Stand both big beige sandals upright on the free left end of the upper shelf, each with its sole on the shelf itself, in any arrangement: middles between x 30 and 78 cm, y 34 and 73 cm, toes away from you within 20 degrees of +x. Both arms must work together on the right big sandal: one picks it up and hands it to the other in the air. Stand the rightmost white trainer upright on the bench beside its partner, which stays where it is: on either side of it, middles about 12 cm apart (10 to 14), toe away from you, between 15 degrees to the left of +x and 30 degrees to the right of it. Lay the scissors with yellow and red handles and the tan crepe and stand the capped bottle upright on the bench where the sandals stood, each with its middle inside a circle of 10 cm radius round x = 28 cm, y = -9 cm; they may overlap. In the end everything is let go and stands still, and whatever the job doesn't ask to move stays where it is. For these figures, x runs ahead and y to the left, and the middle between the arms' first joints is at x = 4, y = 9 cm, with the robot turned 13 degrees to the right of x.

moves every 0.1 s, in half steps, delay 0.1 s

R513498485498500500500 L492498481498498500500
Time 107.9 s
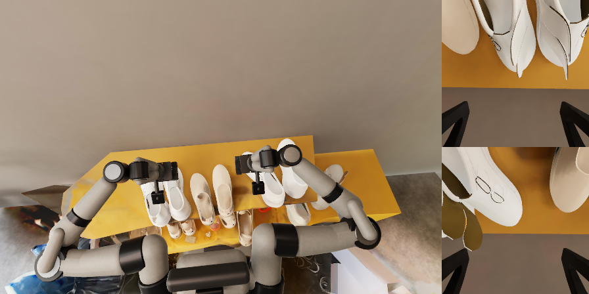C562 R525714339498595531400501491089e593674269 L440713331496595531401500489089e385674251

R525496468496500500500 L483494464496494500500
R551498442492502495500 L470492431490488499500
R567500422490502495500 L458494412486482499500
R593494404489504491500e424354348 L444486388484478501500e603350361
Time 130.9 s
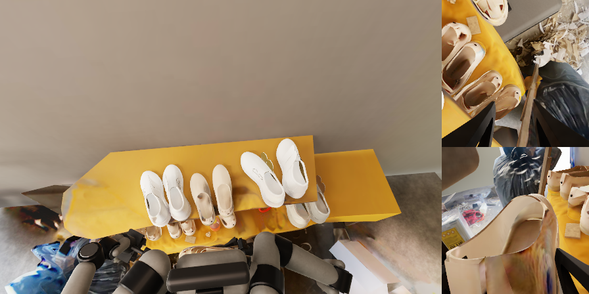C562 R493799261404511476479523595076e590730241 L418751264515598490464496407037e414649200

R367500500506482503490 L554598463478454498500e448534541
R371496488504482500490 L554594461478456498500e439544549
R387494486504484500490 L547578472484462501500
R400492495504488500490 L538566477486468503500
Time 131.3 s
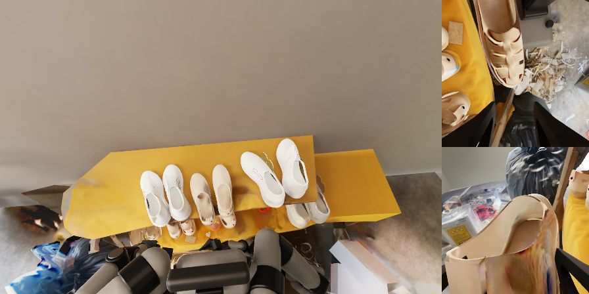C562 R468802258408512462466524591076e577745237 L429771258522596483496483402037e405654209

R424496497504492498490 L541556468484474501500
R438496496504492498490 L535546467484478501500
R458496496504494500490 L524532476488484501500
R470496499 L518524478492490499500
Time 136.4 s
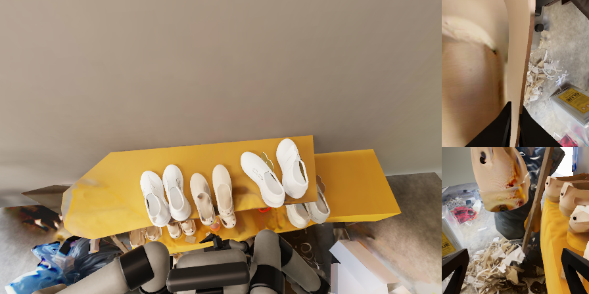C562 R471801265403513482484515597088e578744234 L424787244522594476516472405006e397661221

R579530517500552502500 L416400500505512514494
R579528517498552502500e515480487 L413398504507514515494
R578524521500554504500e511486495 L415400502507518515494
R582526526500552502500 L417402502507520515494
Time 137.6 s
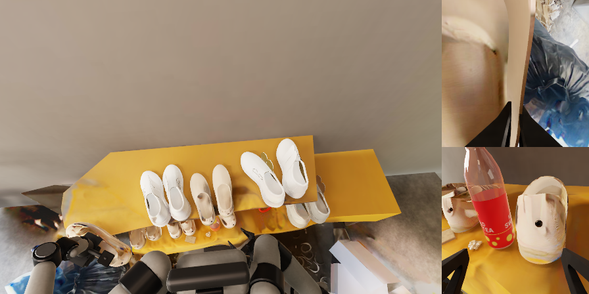C562 R510814288432508573573516566088e577743226 L373743262492598481460480411006e408650206

R509506513500508500500e499504512 L423502593494550499494
R505502507e503502516 L423502597494548499494
L427506594494546501494
L435508590494542503494
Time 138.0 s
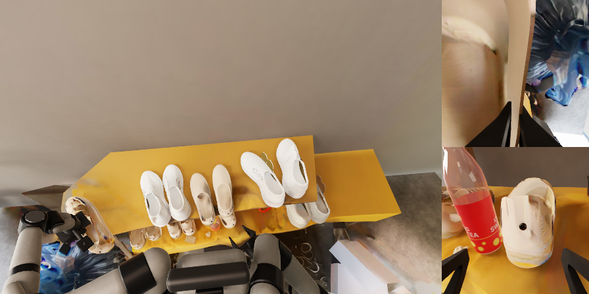C562 R511814291436507577577516562088e576744227 L353742283482597483429475434006e394657228

L449508578494534503494
L456508568496528504494
L467514551494522501494
L472516540494516503494
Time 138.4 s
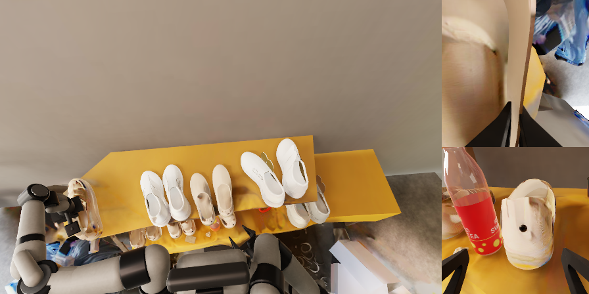C562 R511814291436507577576516562088e576744227 L343742297475596485419471450006e389665242

L486532523496510502494
L495542510
L500540500
L498526502
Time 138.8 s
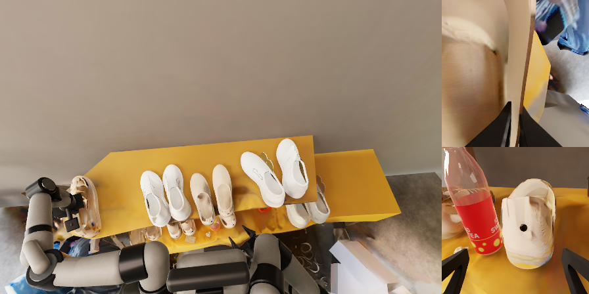C562 R511814291436507577576516562088e576744227 L340748300474595483416469455006e387670248

L500510504
L498504504
hold
hold
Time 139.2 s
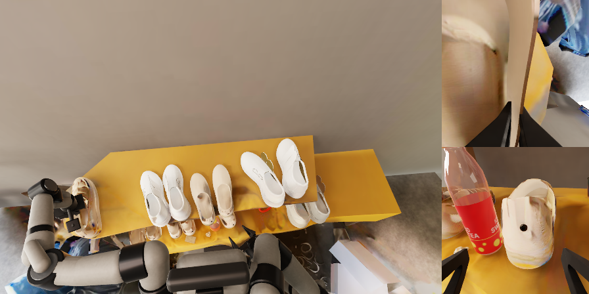C562 R511814291436507577576516562088e576745227 L340749300474595483416469455006e387671248

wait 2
R495506514498502496500 L498502502500500502521
R489510527499506492500 L498502500500500502521
R481518549499508486500 L500502500500500500517
R472520564499510486500 L502500498
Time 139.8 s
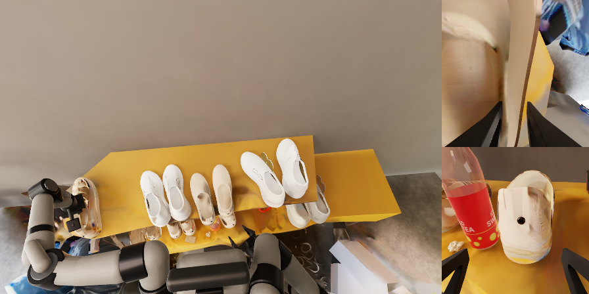C562 R510817292438512577578513561088e575745227 L340750301473595484417469454025e387671248

R478516564501510486500 L508478501
R487510557501510488500e471522489 L515456507
R510506541501508492500e485510487 L523432510
R526504526498506496500 L525426508
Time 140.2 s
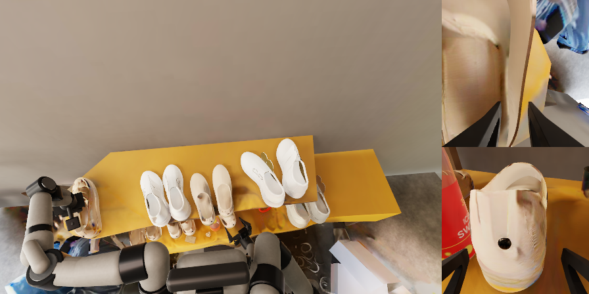C562 R507821304445518581583505555088e571749227 L341745301473595484417468455026e387669247

R508510523499502494500 L537436489506492497500
R489514527497504494500 L548446476510488497500
R474508538501504494500e465522491 L554450457512482497500
R470504541500504496500e461524488 L557450453516478497500
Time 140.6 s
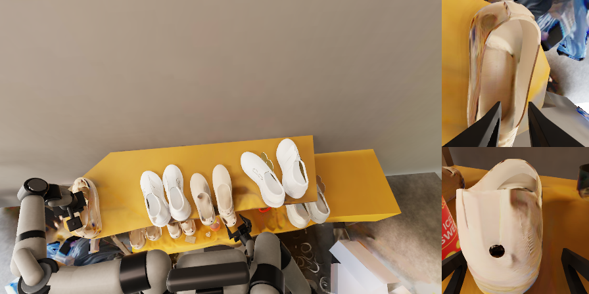C562 R507822308447521582584503554088e569751227 L351735298476596485418472449026e390662240

R477502530 L548458454514480497500
R482500518 L540466459512484499500
R491498511 L529476473510488499500
R495498508 L520482480506492499500
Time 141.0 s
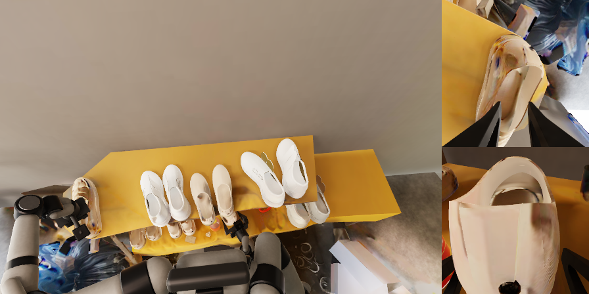C562 R504823313449521583585502552089e564754226 L361728290479597491425478438026e395655225

R498500504500500500460e489504489 L507490491
R498498504500500500460e489504487 L504496496
R500502502500500500460
R500502500500500500460 L504498500
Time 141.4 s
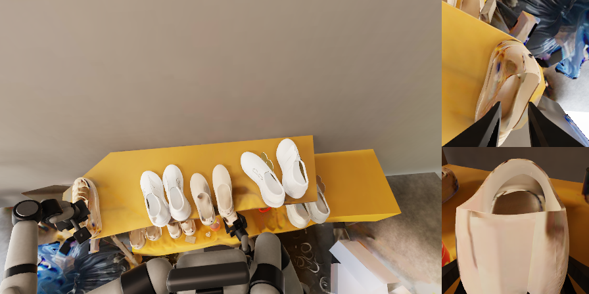C562 R503823313448521583585502552072e563754225 L362727288479597492426479436026e396654221

R500498502500500500460 L504498500
R500498502500500500460 L504498500
hold
hold
